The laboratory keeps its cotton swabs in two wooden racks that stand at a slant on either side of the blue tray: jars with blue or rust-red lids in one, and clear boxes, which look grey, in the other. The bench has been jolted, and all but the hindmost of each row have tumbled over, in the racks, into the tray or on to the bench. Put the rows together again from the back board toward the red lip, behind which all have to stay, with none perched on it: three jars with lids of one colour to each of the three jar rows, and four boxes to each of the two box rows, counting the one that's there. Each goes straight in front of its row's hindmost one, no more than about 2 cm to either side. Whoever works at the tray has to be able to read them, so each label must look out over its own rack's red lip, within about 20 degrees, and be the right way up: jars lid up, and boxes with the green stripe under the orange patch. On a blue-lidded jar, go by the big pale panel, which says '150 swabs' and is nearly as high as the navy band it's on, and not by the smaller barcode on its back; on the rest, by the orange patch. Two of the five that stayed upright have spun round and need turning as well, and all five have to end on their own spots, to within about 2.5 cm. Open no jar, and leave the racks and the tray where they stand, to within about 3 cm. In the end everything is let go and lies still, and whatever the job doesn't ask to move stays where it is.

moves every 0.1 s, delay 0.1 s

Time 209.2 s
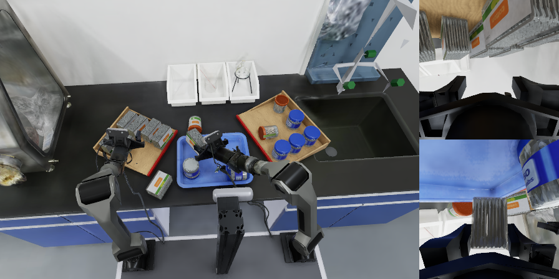C556 R489733398437545564424483437046 L412725410498533594401489501072

R497497501
R498497500
R499498500
hold
hold
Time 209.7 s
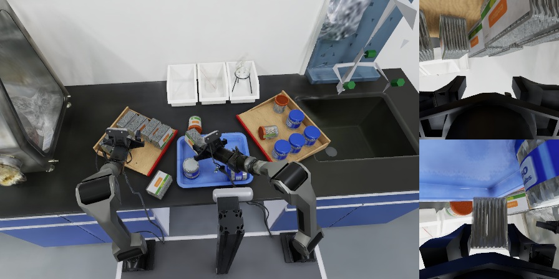C556 R488732398437544564424482437046 L412724411497532595401489501072

hold
hold
R497497503499502504490 L491490501501495500500
R493493505497503508490 L482480502502491499500
R489489508495505513490 L474472501502486497500
R487486510494506517490 L470468500501484496500
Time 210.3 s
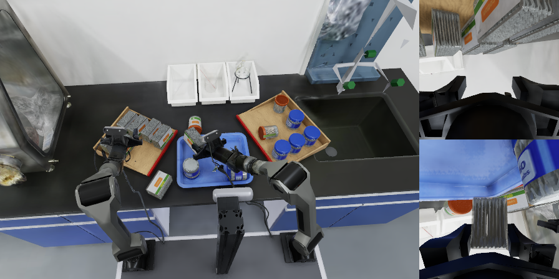C556 R486731399436542564424476439046 L407720411490531594401489493072

R491489508496504513490 L478477499500488496500
R490488508495505515490 L479483497498487493500
R488485509494505518490 L478486495496486490500
R485481511492505521490 L481490494494486486500
R484478512492505523490 L486494493493487484500
